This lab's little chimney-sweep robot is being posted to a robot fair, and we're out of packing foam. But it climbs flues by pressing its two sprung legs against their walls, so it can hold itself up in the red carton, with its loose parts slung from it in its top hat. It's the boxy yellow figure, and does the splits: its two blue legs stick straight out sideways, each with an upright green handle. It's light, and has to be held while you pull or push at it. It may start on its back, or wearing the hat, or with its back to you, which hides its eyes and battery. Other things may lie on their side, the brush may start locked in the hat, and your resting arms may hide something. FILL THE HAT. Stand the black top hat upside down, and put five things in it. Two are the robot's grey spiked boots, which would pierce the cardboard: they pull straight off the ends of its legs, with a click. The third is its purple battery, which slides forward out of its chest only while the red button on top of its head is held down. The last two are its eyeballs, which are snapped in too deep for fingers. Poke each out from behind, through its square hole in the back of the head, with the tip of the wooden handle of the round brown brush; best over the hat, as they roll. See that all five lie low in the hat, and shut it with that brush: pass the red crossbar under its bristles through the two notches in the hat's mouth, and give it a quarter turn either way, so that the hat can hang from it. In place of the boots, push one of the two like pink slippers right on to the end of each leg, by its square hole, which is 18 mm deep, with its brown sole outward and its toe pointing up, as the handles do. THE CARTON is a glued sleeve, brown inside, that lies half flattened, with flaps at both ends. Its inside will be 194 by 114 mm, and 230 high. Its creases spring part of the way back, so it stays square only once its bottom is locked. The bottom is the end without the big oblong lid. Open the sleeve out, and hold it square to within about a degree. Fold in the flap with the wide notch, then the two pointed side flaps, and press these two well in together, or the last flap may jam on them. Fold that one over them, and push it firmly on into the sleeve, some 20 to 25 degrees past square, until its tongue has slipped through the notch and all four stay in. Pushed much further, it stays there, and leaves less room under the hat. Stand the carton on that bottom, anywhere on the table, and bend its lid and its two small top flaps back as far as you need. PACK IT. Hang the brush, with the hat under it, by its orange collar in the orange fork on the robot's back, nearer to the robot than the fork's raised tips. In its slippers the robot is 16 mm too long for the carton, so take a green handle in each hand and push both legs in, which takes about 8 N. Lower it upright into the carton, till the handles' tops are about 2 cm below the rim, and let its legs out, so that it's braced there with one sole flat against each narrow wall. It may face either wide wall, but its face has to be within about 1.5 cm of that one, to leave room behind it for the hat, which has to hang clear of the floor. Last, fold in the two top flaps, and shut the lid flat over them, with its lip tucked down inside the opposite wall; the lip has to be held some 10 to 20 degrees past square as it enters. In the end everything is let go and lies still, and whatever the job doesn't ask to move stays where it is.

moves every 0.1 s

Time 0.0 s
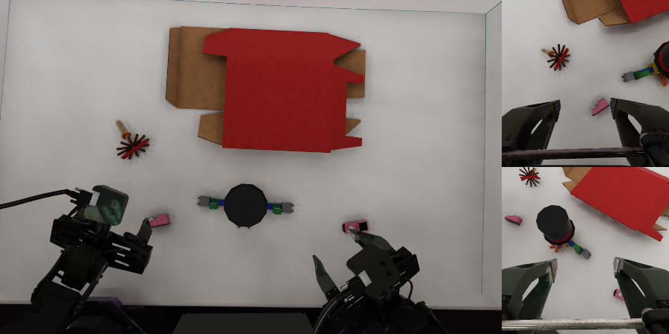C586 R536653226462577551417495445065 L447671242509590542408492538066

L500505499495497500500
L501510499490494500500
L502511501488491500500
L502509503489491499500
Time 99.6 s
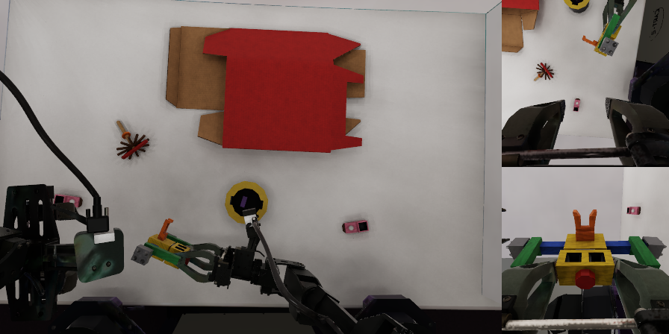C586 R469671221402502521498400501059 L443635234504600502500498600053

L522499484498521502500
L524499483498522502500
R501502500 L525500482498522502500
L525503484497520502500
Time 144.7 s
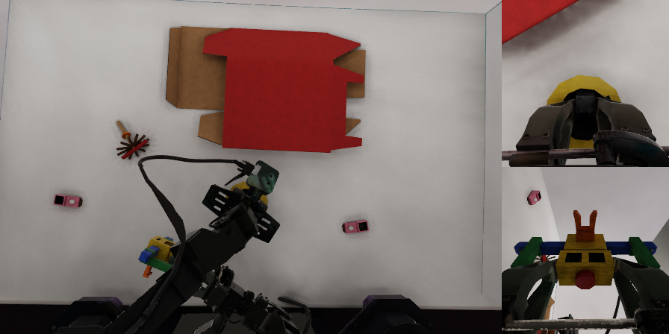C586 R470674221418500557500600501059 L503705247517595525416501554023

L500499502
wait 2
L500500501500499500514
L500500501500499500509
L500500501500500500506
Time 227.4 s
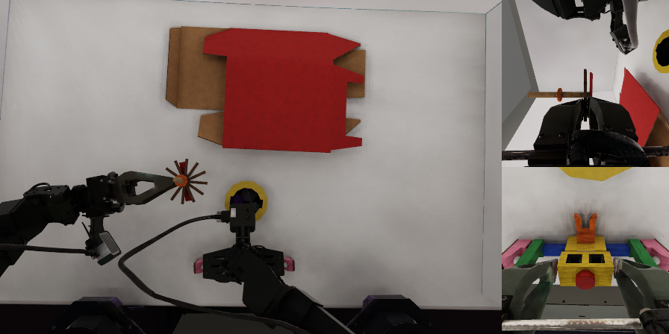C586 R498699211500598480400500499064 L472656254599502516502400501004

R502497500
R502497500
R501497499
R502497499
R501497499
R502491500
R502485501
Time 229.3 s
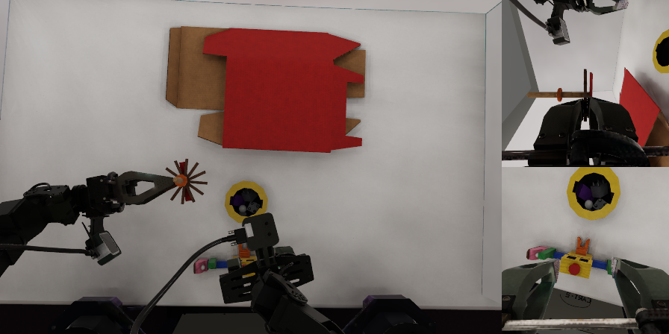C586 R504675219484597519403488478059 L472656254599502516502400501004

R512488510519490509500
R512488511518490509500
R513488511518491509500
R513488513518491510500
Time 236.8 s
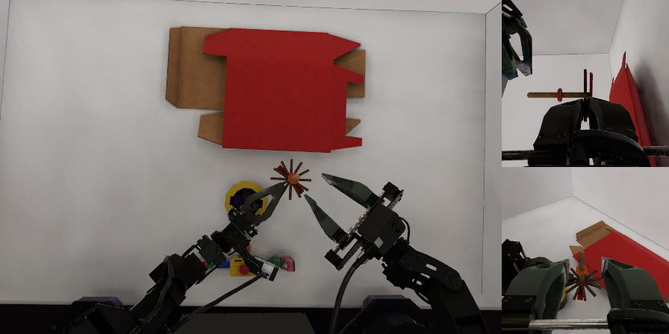C586 R528649250433541562433500426036 L519673254575502566501400502004

R499504497 L504499499
R499504496 L504499499
R499504496 L504499499
R499504496 L504499499
R499504496 L504499499
R499504496 L504498499
R499504496 L504499499
R499504496 L503500499
R500504496 L503500499
R500504496 L503499499
R500503496 L503500498
R500503496 L503500498
R500503497 L503500499
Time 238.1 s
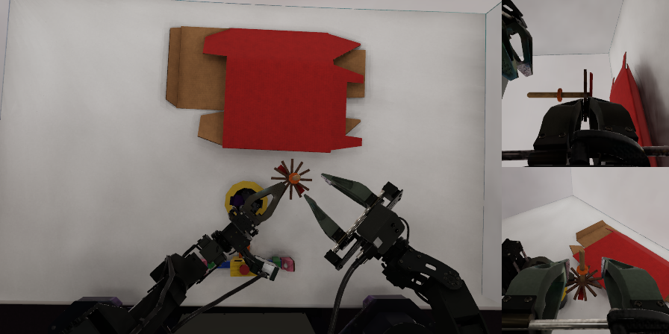C586 R528650250433541561433500426036 L520673254575502566501400501004

R500504497 L503499499
R500503496 L503499499
R500503497 L502500499
R500503496 L502499499
R500503496 L502499499
R500503497 L502500499
R500503497 L503500499
R500503497 L502499499
R500503496 L502500499
R500503496 L502499499
R500503497
R499502497 L502500499
R499502497 L502500499
R495509500
R490514503500500498500
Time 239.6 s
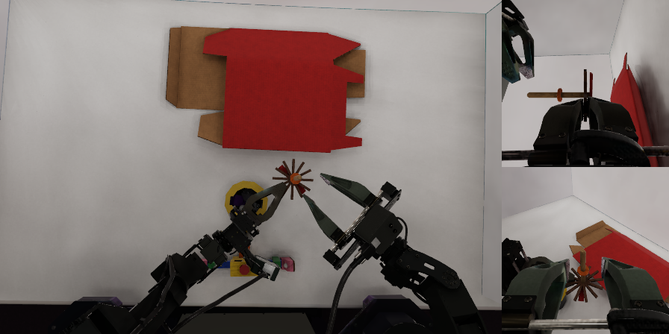C586 R527651250433541562433502426036 L520673254575502566501400501004

R491514502
R491512503
R492511504
R491510504
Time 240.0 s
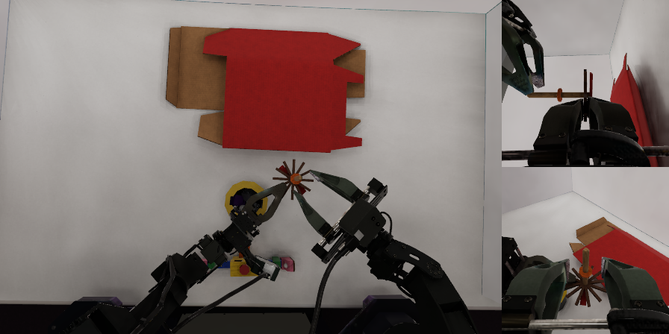C586 R524655252434543561433502426036 L520673254575502566501400501004

R493505504
R495504504
R494502505
R493501506
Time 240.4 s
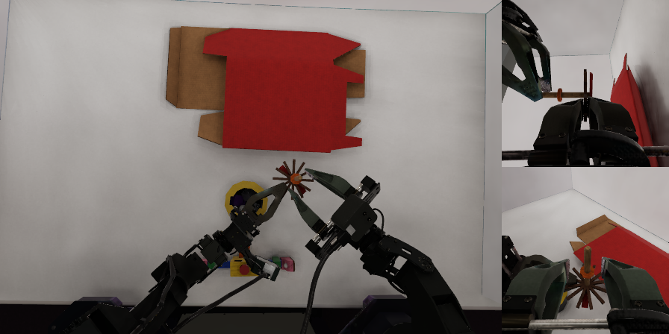C586 R523657253434544561433501426036 L520673254575502566501400501004

R493500507
R493500506
R495498504
R497497502
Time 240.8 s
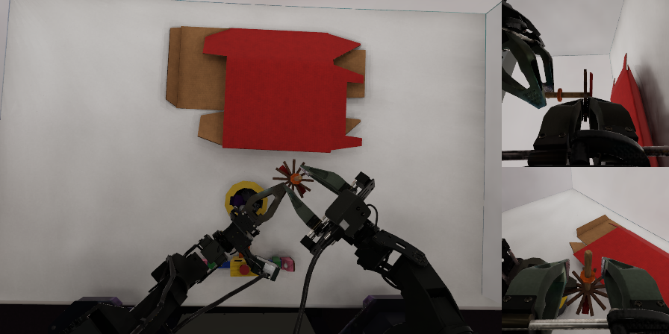C586 R521658254434544561432500426036 L520673254575502566501400501004

R499497502
R499497502
R499497501
R499497501
R499496501
R499497501
R499496501
R499496501
R499496501
R499497501
R499496501
R499497501
R499496501
R499496501
R499496501
R499497501
R499496501
R499496501
R499497501
R499496501
R499496501
R499496501
R498496501
R499496502
R499496502
R498493502502499501500
R498490504502498501500
R498491504503498501500
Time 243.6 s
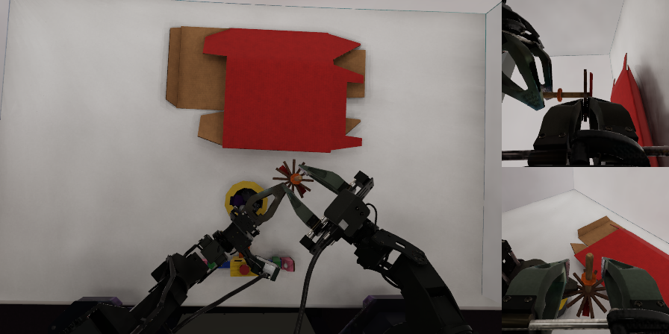C586 R520658254433543560434501425036 L520673254576501566501400501004

R500490505503499502500
R501492504
R501494503
R501496502
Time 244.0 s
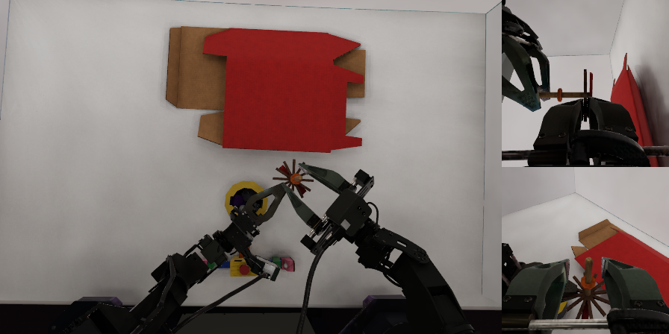C586 R520657254432542560434501425036 L520673254576501566501400501004

R501496503
R500495503
R501496502
R501496503
R501497503
R501496503
R501496503
R501496503
R501496503
R501496502
R501496503
R501496503
R501496503
R501496503
R501496503
R501496503
R501496503
R501496503
R501496502
R501496503
R501496502
R501496502
R501496503
R501496502
R502496504501501500464
R502496504501501500464
R502497504501501500478
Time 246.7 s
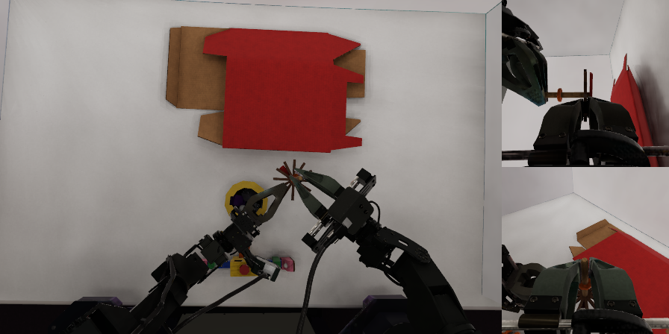C586 R521656255432542561433501425007 L520673253576501565501400501004

R500496502501500500494
R500496502501499500494
R499496502501499500494
R499497502
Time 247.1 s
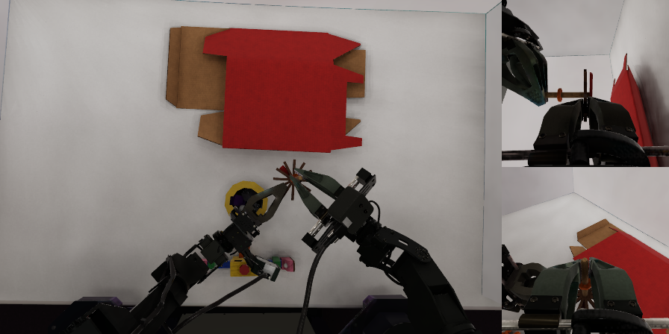C586 R521656255432542560434501425006 L520673253576501565501400501004

R500497501
R500497501
R500496502
R500496502
R500495502
R500497501
R500496501
R500497501
R500496502
R500496502
R500497501
R500496502
R500496501
R500497501
R500496502
R500496502
R500497502
R500497501
R500496501
R500497502
R500497501
R500497501
R500497501
R500496502
R500497501
R500497501
R500496502 L500500500499500500524
R500497501 L499500500499500500524
R500496501 L500500500500500499518
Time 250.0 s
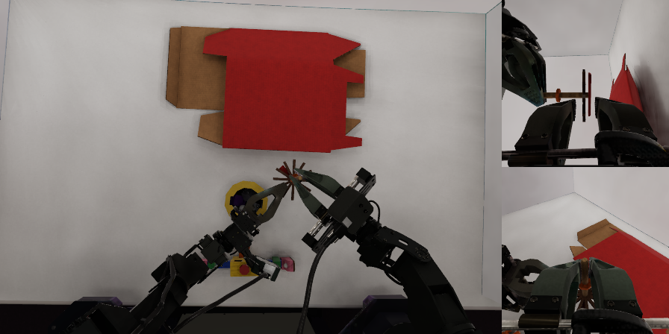C586 R521656255432542560434501425006 L520673253576502565502400501025

R500497502
R500496502
R500496502
R500496502
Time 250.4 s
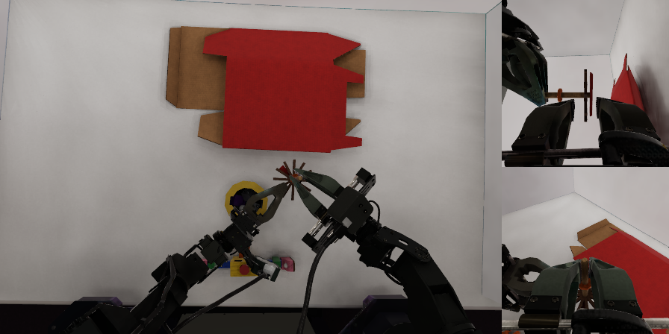C586 R521657255432542560434501425006 L520673253576501565501400501028

R500496502
R500497502
R500496502
R500497502 L490499491
R500496502 L480497482
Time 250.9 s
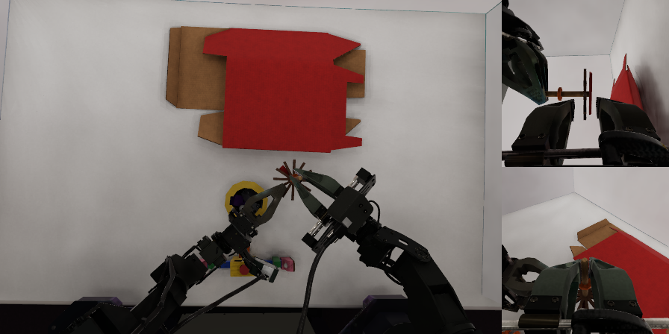C586 R521657255432542560434501425006 L519674252576501565501400501028

R500496502 L474496479500502500500
R500496502 L472493480500504500500
R500496502 L470493486500509500500
R500496502 L467494491500514500500
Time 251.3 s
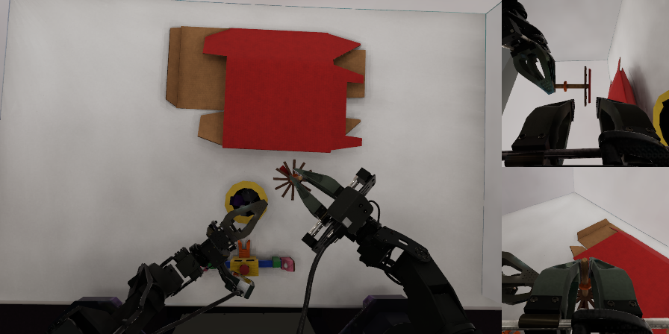C586 R521657255432542560434501425006 L510673245581502559501400502028

R500499498502493500494 L465495497501518500500
R500504494502486500494 L466496499501521500500
R501505493501482500494 L467497498500523500500
R501506492501480500494 L469497498501523500500
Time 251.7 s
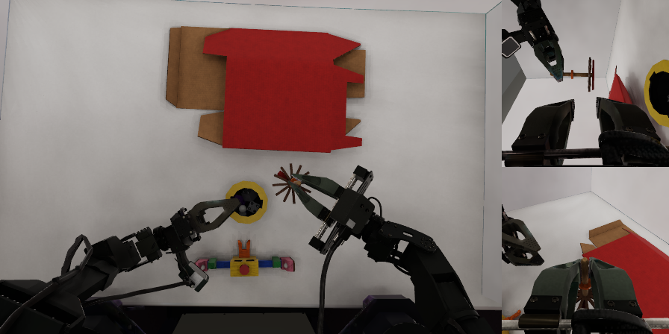C586 R521659253423542549447502415006 L497672246592502538501400502028

R500507491501479499494 L471497499501523501500
R500507490501479500494 L472498499502523501500
R501507489501479499494 L482499498483516497500
R501507490501480499494 L492501498464508494500
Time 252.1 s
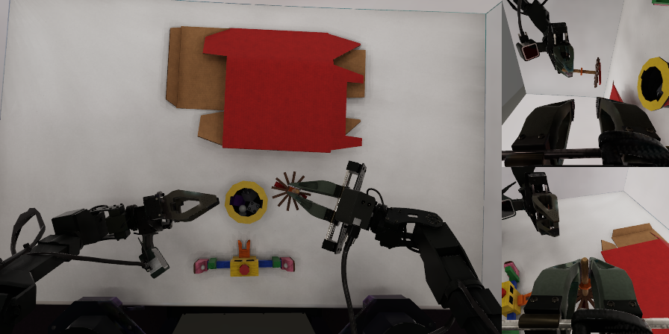C586 R521662249413542527470501405006 L489671246598501517498401516028

R501507490501480499494 L500501497454503492500
R501507490501480500494 L500501499452501492500
R502507491501481500494 L500500499452500492500
R502507491501481500494 L500500500452500492500
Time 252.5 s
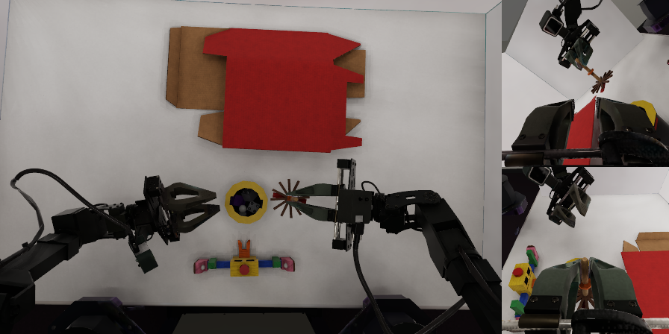C586 R521665246409542506494501400006 L489671245599501515490431572028

R502502495502488500494 L500501500452500492500
R502499499502495500494 L500500500453500492500
R502498501 L498515501467503500511
R502498501 L497531501481507507511
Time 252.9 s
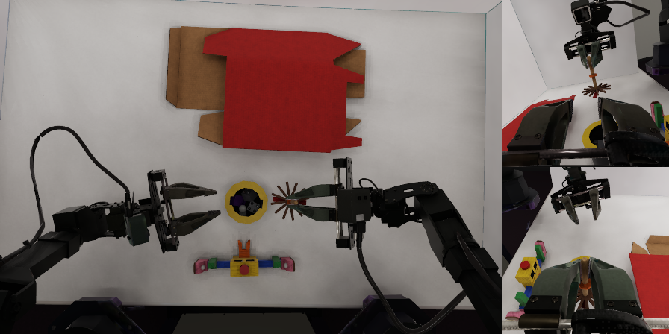C586 R521666245409542499501501400006 L489673245599503512489477597035

R502498501 L497527501492506507506
R502498501 L496529502494507508512
R501498501 L495536503492509510511
R501497501 L496527503495506508506
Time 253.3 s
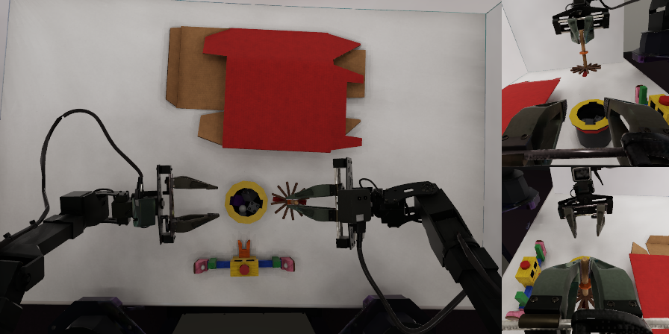C586 R521666245409542499501501400006 L488684245599513501500488599049

R502498501 L496529503495506508512
R501497501 L496532502493508509512
R501498501 L496527502494507508506
R501497501 L499523502497505506506
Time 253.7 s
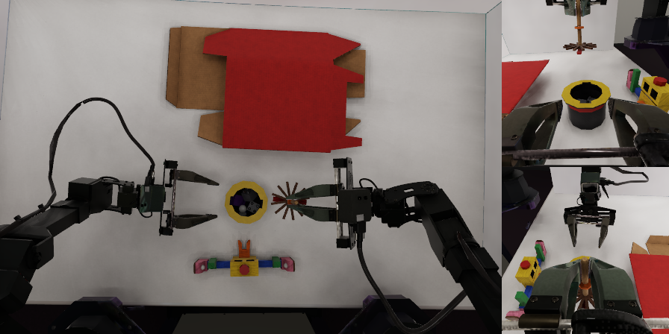C586 R521666245409542499501501400006 L487694246597522492509498600061

R501498501 L501522502498504504506
R501497501 L503521501498504504500
R501498501 L503516500499503503500
R501497501 L506512499
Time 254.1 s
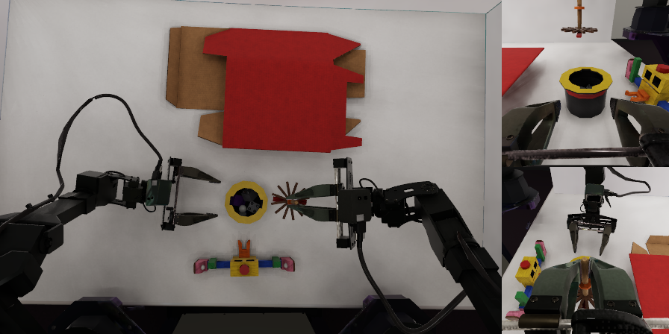C586 R521666245409542499501501400006 L487700246596525488512502599065

R501497501 L507511499
R501498501 L507509500
R501498501 L506508500
R501498501 L506507500
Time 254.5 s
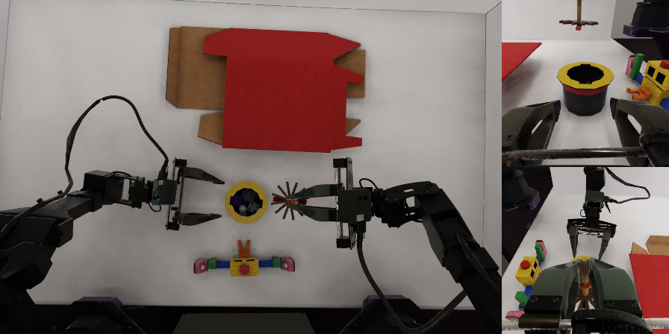C586 R521666245409542499501501400006 L489703246596526487512503599065

R501498501 L506507500503500500500
R501498501 L505507500
R501498501 L505505500503501500500
L503502501503501500500
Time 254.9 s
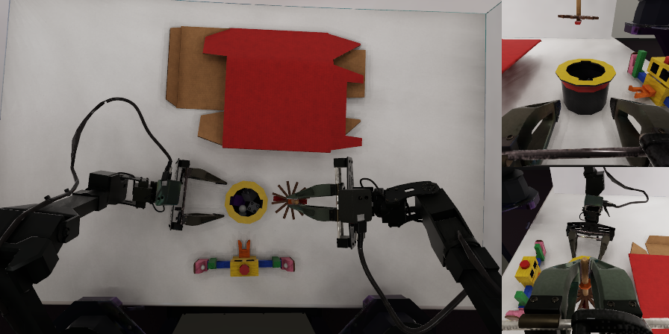C586 R522666245409542499501502400006 L490705245596526488512503599065

L502501500503501500500
hold
L502500501503501500500
hold
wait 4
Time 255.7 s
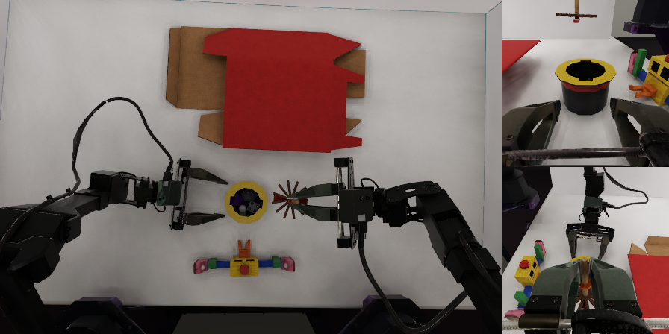C586 R522666245409542500501502400006 L491706245596526487513502599065

hold
hold
hold
R485502499 L506500500
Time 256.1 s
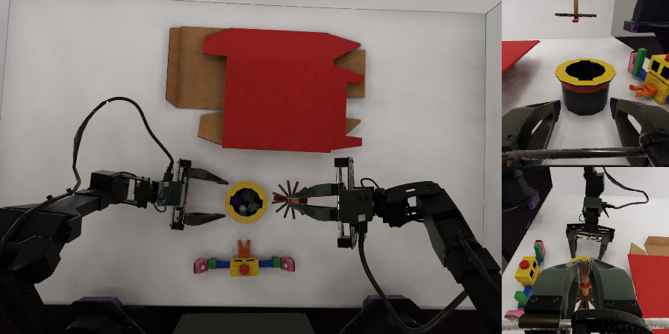C586 R521666245409542500501502400006 L491706246596526488513501599065

R471505499499500500494 L512502499500499500500
R460507497 L515503498
R460509496498499499494 L514504498
R471508498 L509503499
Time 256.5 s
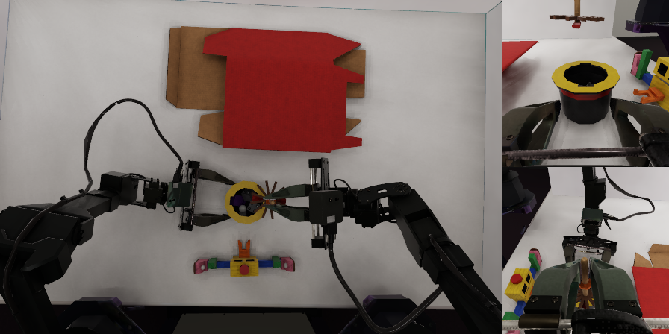C586 R510667244409542500502503400006 L496706245596526488512501599065

R478509499497500499494 L504502500
R481510500497501500494
R481510499
R485509498
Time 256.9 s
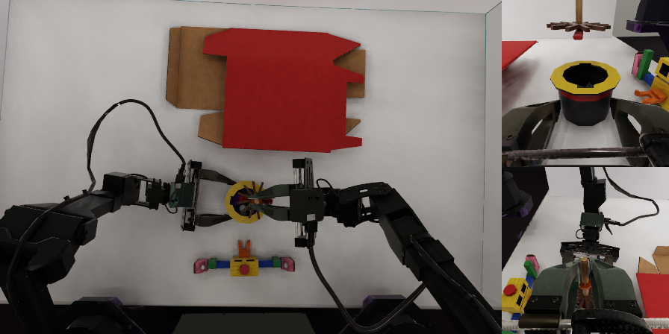C586 R504669245409542500501501400006 L497707245596526488512501599065

R489510499
R491510499
R492510498
R493510498
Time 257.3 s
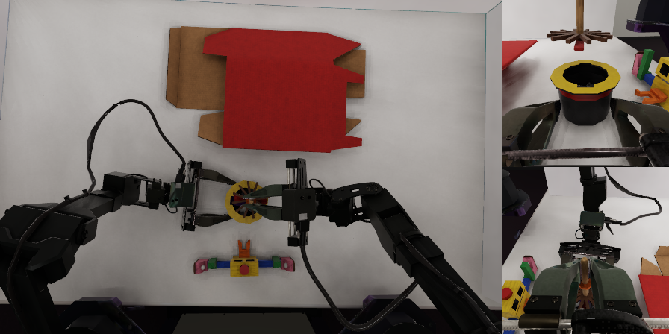C586 R502671245409542500500501400006 L497707245596526488512501599065

R493509498
R493510498
R493509498
R495506498
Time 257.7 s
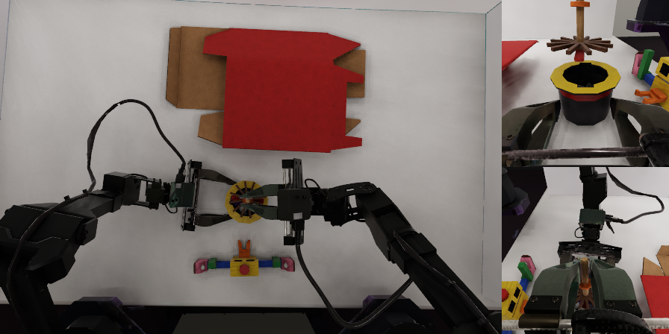C586 R500673245409542500500501400006 L497707245596526488512501599065

R496504498
R497504498
R497504498
R497504497
R497503497
R497504496
R497503497
R497504497
R497503497
R497503497
R498503497
R498504497
R498504497
R497503497
R498503497
R498503498
R497504497
R498503497
R498503497
R498504497
R498504497
R497503497
R498504497
R497503497
R497503497
R498504497
R498504497 L500500500500500500460
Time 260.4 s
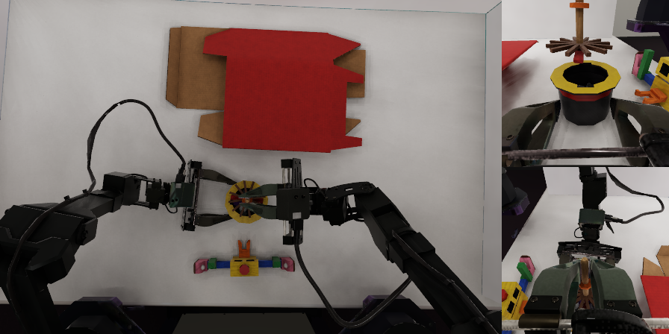C586 R500673245409542500500501400006 L497707245596526488512501599064

R498504497 L500500500500500499460
R497503497 L500500500500500500460
R497504497 L500500500500500500460
R497503497 L500500499500500500460
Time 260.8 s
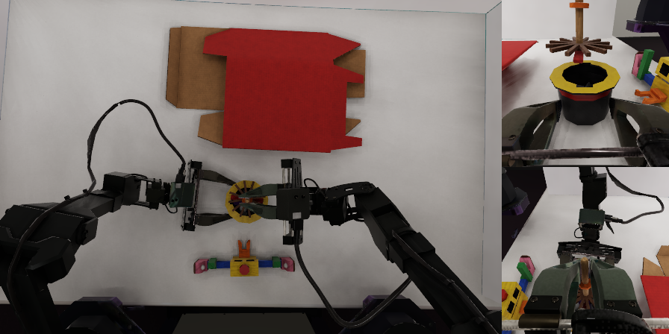C586 R500674245409542500500501400006 L497707245596526488512501599063

R497504497
R498504497
R497503497
R497503497
R498503497
R498504497
R497504497
R497503497
R498503498
R498504497
R498503497
R497504497
R497504497
R497503497
R498503497
R497503497
R498504497
R497503497
R498503497
R498503497
R498504497
R498504497
R497507496498499499494
R497508497
R497508496498499499494
R498508497498500499494
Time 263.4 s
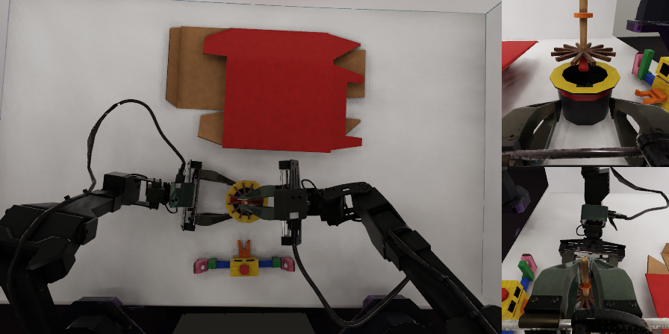C586 R500676244410543499501499400006 L497707245596526488512501599063

R498508497497500499494
R498508497
R498505497
R499503498
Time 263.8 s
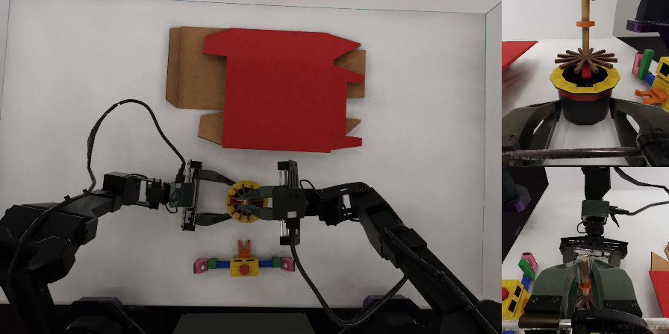C586 R499677244410543498501497400006 L497707245596526488512501599063

R499502499
R499501498
hold
hold
R499502498
R499501498
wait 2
R500504500
R501507500
R501508500
